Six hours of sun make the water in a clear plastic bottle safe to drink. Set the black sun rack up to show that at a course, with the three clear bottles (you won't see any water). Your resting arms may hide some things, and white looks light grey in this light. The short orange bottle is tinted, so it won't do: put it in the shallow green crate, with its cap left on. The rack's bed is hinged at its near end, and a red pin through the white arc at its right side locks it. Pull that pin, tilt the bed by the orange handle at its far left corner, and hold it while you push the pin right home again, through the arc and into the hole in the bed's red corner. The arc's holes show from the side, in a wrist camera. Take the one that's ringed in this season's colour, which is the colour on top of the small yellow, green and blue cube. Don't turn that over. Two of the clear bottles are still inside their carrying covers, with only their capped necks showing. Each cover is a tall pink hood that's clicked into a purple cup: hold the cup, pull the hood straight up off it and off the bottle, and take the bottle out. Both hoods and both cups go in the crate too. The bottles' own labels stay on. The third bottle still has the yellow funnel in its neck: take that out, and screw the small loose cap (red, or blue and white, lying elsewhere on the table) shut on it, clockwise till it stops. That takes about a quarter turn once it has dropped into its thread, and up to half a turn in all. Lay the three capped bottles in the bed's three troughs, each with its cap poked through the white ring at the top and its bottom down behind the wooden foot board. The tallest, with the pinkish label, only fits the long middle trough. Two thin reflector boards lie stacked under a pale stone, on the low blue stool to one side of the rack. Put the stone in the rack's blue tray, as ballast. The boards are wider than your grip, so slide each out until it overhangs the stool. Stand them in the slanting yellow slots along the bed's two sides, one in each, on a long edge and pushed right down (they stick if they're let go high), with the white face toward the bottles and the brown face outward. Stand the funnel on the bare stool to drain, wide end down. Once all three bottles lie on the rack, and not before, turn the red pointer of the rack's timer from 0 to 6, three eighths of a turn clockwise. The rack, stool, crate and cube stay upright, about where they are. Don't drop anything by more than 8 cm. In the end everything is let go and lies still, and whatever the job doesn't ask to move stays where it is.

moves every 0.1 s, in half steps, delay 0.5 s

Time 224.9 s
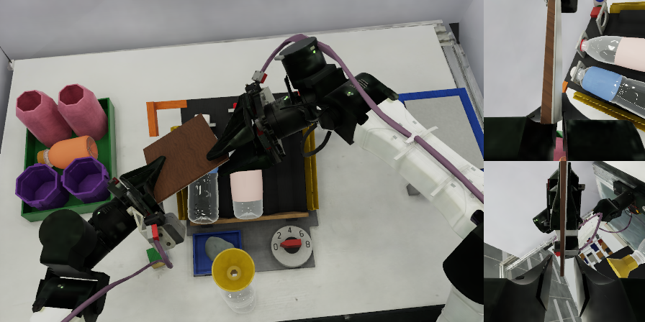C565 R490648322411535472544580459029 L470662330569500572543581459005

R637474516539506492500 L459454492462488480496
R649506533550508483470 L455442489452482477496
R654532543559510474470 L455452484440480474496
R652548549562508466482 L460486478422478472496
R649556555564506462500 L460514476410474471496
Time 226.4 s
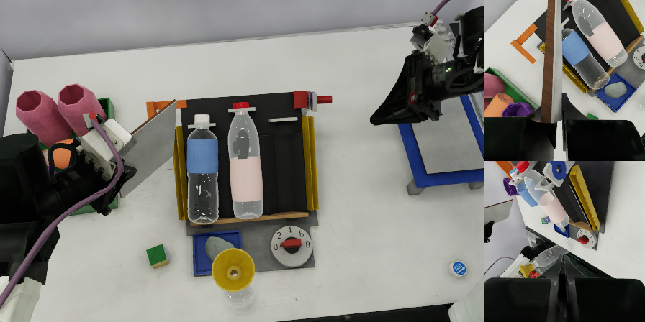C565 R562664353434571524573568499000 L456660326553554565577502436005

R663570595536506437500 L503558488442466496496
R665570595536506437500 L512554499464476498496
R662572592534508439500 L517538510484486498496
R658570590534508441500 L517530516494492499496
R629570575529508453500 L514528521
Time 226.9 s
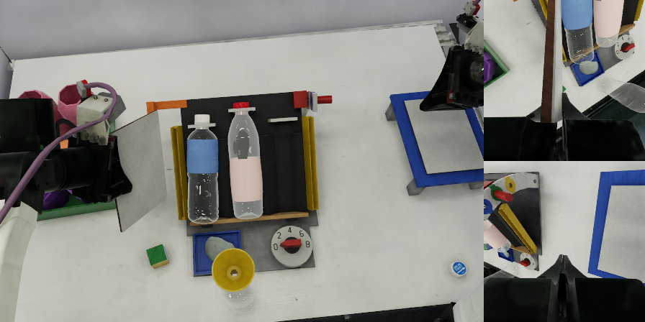C565 R590676368461581544591539510000 L452670323543581540590468470005

R602568562524506462500 L512528525
R562558544519504474500 L510524521
R535548534516504481500 L506518517
R518536524513502489500 L505512511
R512528521511504493500 L501506506
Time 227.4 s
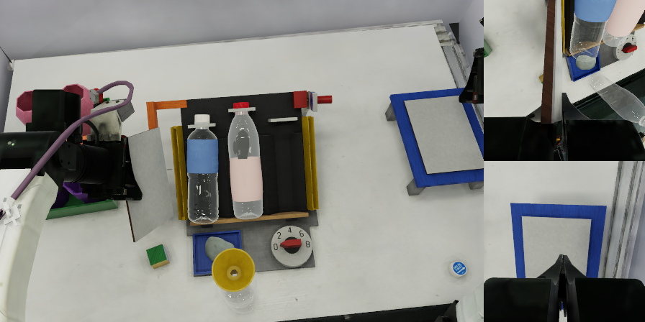C565 R614690380486581556599510511000 L455678324539587531592464484005

R510520517511504495500 L502504504
R509516513509504495500 L500504502
R507514509506504497500 L500504500
R509510509506504497500
R509508509504504496500
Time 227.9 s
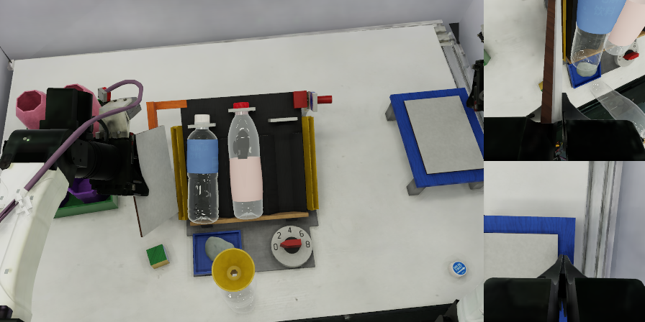C565 R623702385496579561599497511000 L456681327539587531592464485005

R508510505
R506510503
R506506503
R506506503
R506506503
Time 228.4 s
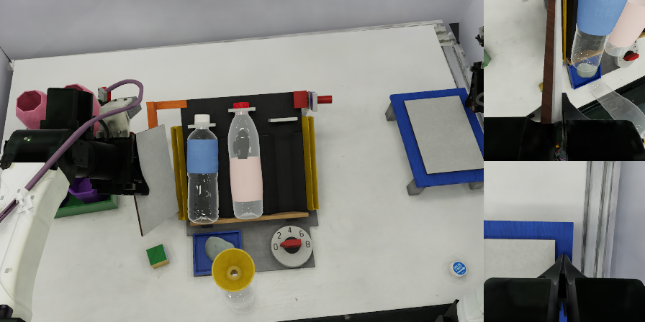C565 R624704386497578563599496510000 L456681327539587531592464485005

R504506502
R502506500
R500506498
R500506496
R499506494
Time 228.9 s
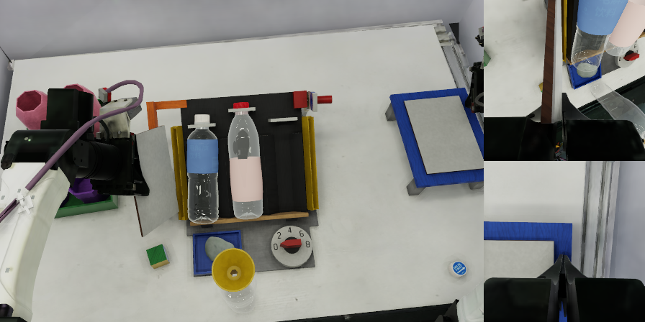C565 R624704387497577564599495510000 L456682327539587531592464485005

R499506494
R493500491
R489494491
R481494492498498504500
R470496495498496504500
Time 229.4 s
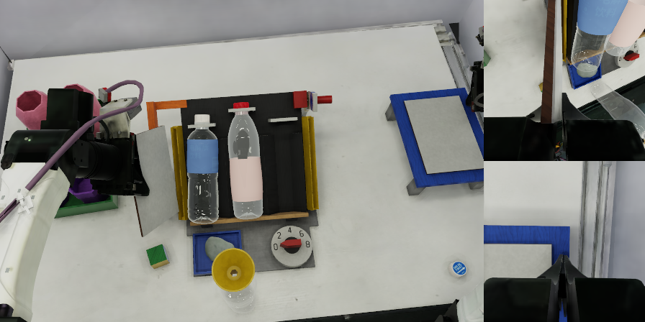C565 R625704387498576565599494509000 L456682327539587531592464485005

R464494498500490504500
R460492502500486502500
R451494503498480502500
R443496504498476502500
R437498504498470504500
R436498502497468506500
R436498500497466506500
R432498499497466506500
R426498497497464508500
R422498496495464508500
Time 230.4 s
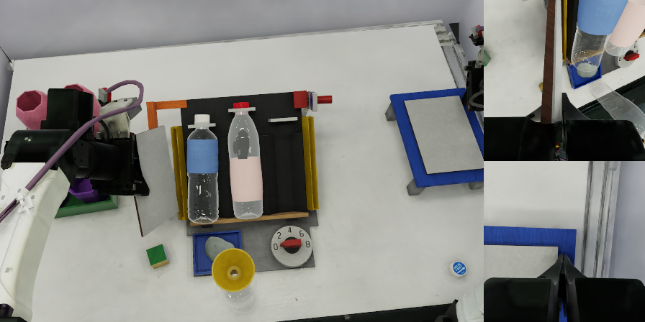C565 R621704388497576565599492515000 L456682327539587531592464485005

R424500493495464510500
R425500491495464510500
R423500488495462510500
R419500486495462510500
R417498484493460509500
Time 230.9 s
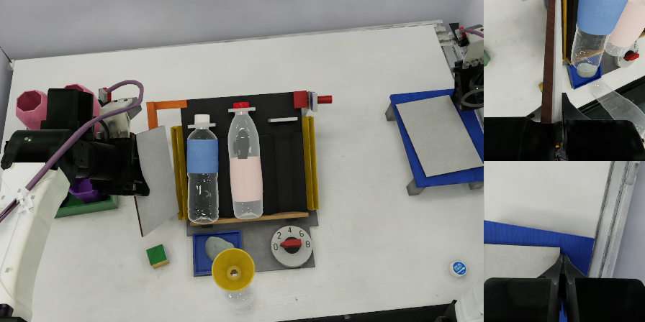C565 R616704389490576565596490526000 L457682327539587531592464485005

R417498482493460509500
R420498478493462509500
R416498474491462511500
R411500469491460513500
R409500465489460513500
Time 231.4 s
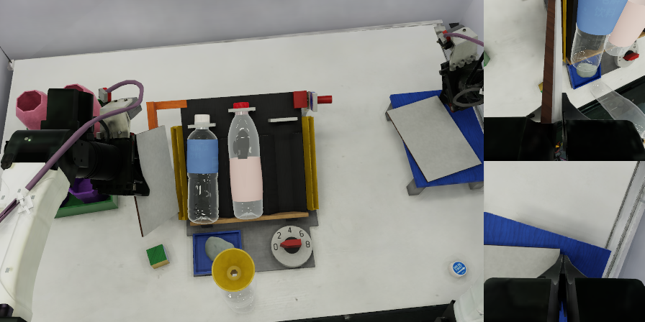C565 R608704389481576563591489541000 L457682327539587531592464485005

R419494466489464513500
R427488469491468513500
R436476472488474515500
R442464472488478515500
R448454475488482515500
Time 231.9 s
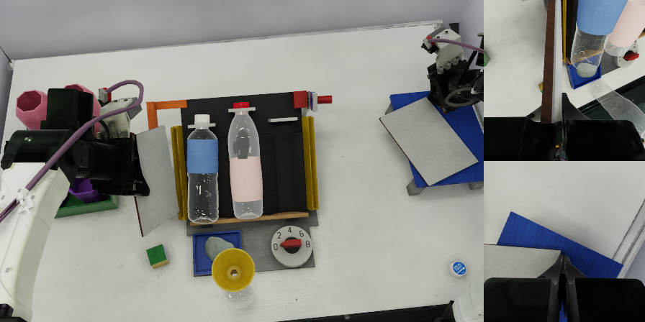C565 R602704389473576560583487554000 L457682327539587531592464485005

R461442484495486512500
R471440491499490510500
R472442495501490508500
R474448497503490508500
R474450501505490509500
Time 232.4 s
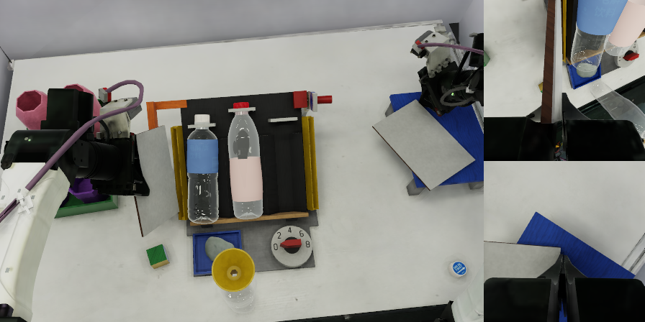C565 R597704386467578553578491562000 L457682327539587531592464485005

R474454503505490509500
R475454506507490507500
R475452506507490507500
R475454508507490507500
R477458506507492507500
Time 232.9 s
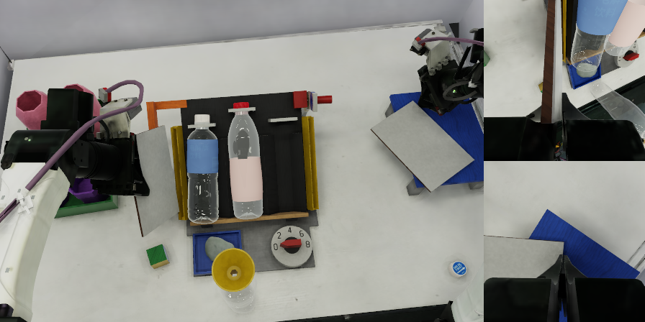C565 R596701384466579550578494562000 L457682327539587531592464485005

R484470502506494505500
R492484497
R498488496
R502488500
R504486502
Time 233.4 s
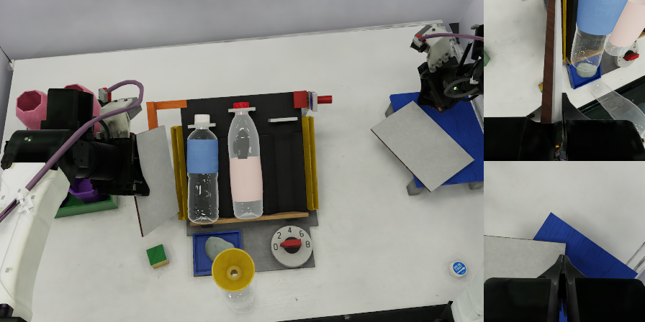C565 R595698385463578551577495564000 L457682327539587531592464485005

R504488502
R504494502
R502498502
hold
hold
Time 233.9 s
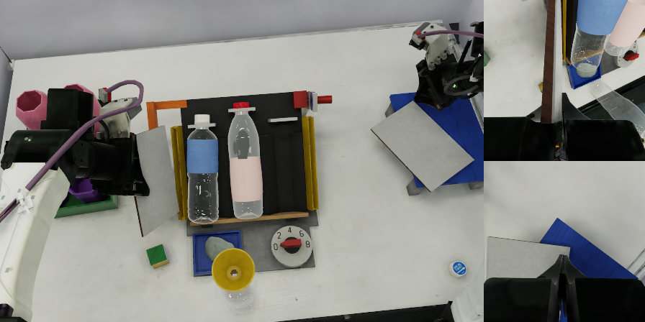C565 R593697384460577550575496566000 L457682327539587531592464485005

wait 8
L502504502
L504506502
L504508504
L506510505
L507510507
L507508507
L509508507
L507508507
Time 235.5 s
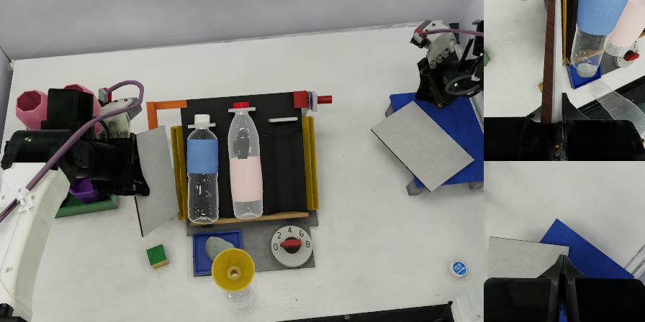C565 R593695385460576551575495566000 L457682327539587531592464485005

L507510507
L507510509
L507512509
L507514511
L505512507502498500496
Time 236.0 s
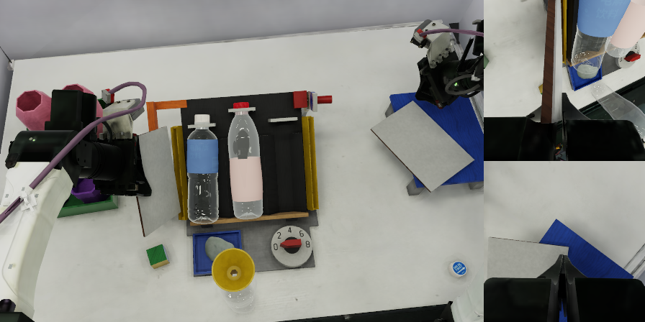C565 R593695385460576551575495566000 L457684328539587531592464484005

L506508505
L504510500
L504510498
L505510494
L503506494
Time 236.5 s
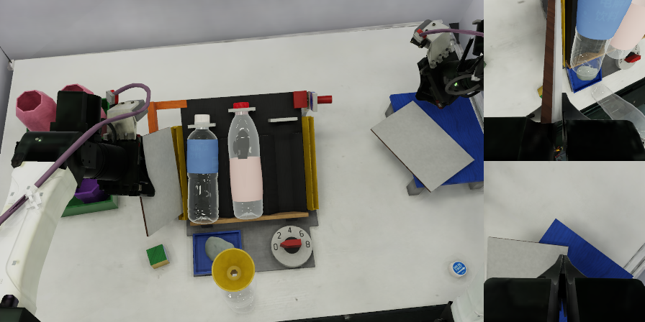C565 R593695385461576551575495566000 L458685328540586530592463484005

L500500496
L499496494
L499496494
L498496496
L498496496
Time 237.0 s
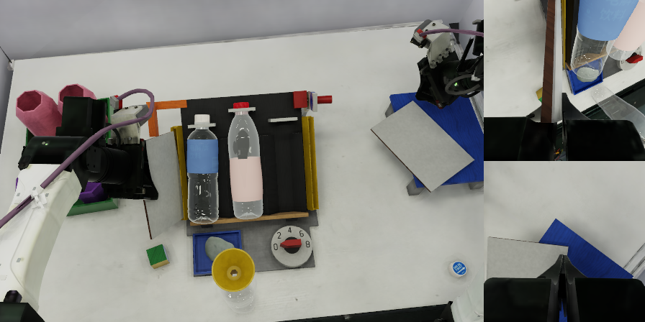C565 R593695385461576551575495566000 L459689328541586530591462484005

L498496496
L498496496
L498496496
L498496496
L498498498
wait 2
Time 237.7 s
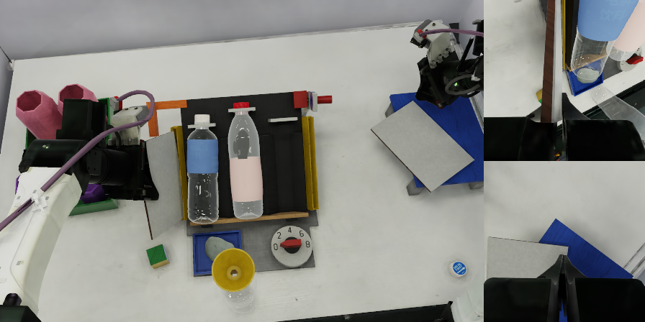C565 R593695385461576551575495566000 L459689328541586531591462484005

hold
hold
hold
L498498500496502502496
L500496502494502501496
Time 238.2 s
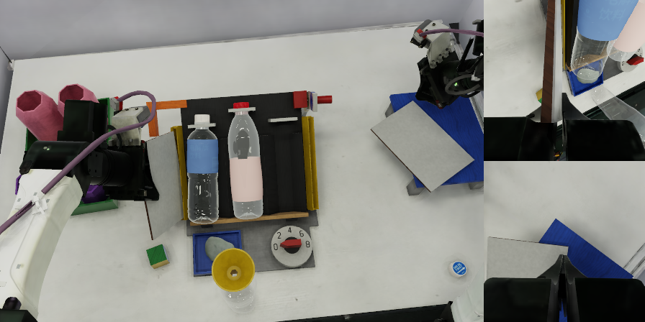C565 R593695385461576551575495566000 L460689327540586532592463484005

L500498504494504501496
L501500506492504501496
L503504510492506499496
L503506514492506499496
L505506515494506499496
L505506513494506499496
L505508515494506499496
L505508515494506499496
L505508515492506499496
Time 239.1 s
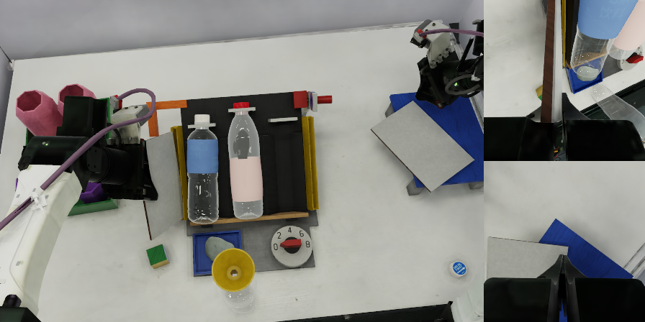C565 R593695385461576551575495566000 L459688327539587529592464485005

L505508515492506501496
L505506515492506501496
L505508515494506501496
L503508512494506501496
L503508512494506501496
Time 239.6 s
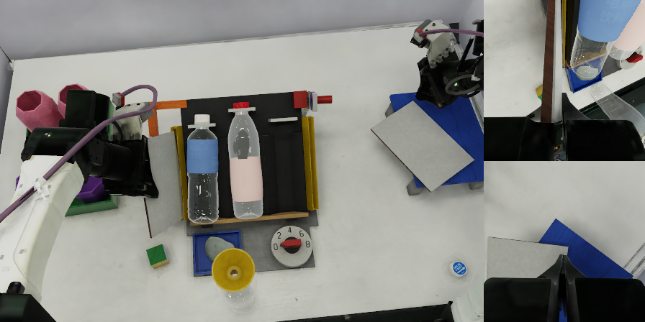C565 R593695385461576551575495566000 L459688328539588526592463486005

L503506514494506499496
L503506514492506499496
L503506514492506499496
L503508514492506499496
L503508514494504499496
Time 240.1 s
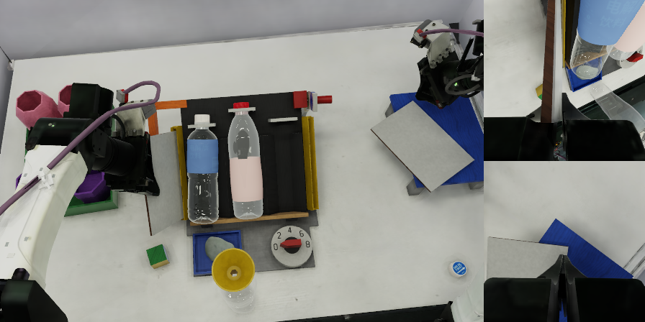C565 R593695385461576551575495566000 L460688330539589522592463486005

L505508515494504501496
L505508515494504501496
L504510517494504499496
L506514517494504499496
L508516517
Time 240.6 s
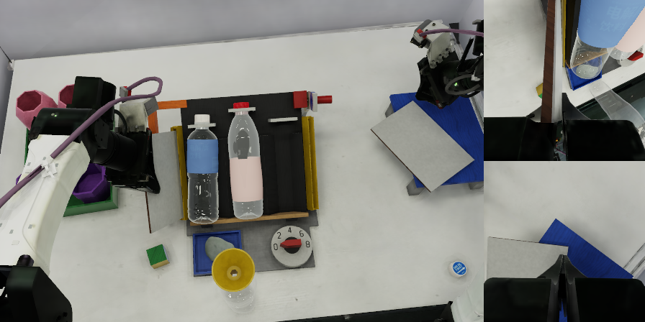C565 R593695385461576551575495566000 L460688331539590518592463486005

L507514515
L505512515
L505512515
L505512515
L505514515
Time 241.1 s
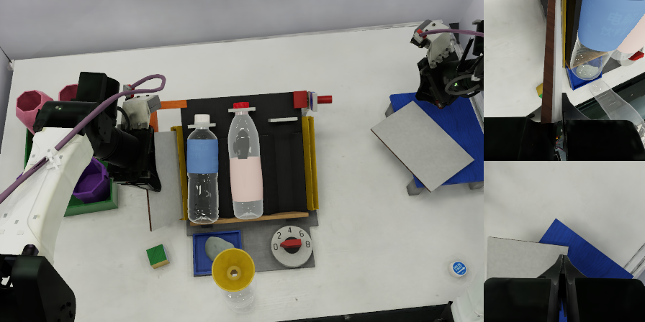C565 R593695385461576551575495566000 L461689332538591515592464486005

L507514515
L505514513
L500500500500500500496
L500500500
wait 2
R496500498500510502500 L500500500500500500526
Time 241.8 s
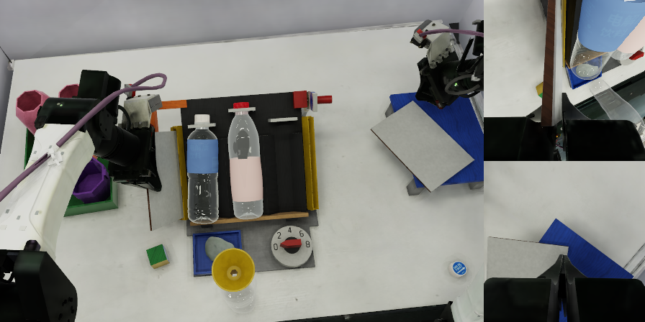C565 R593695385461576551575495566000 L461689332538591514592463486005

R490500495500518502500 L500500500500500500526
R481490490505536507500 L500500500500500500523
R473462491513548509500
R463432492526568517500
R460414500536582522500
R458418498539592530538 L493488491
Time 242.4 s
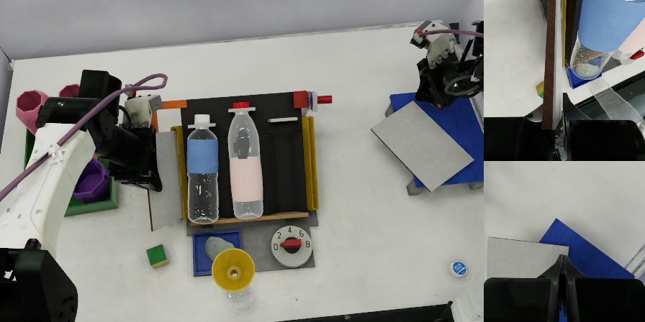C565 R592698384461577550577497564000 L461689332538591514592464486028

R460428498541598536538 L486476481
R464438496544600545531 L481462472
R469442493545600549500 L477448466500502498500
R473444491549600555500 L477444468
R477440492555598558500 L476446474
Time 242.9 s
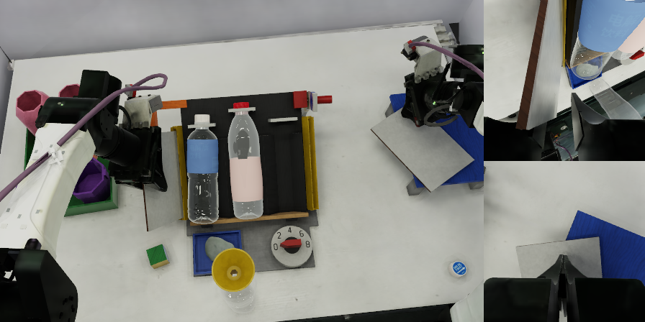C565 R582697375475574563593502536006 L461689332538591514592464486029

R481444488558596564500 L484458480
R486448483560592566500 L488466483502500498500
R494454479561590572500 L491472487
R500458478563588575500 L493474491
R511468475565584577500 L493476493
